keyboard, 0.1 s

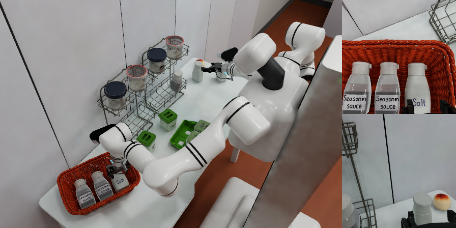R 203 956 1238, -49 47 73, 83 1 56, 61. L -195 982 612, -13 97 22, 86 0 51, 51. Camera 1102, 0 73 68, 100 -1 0

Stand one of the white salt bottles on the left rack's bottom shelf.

R> a6 f6 w10
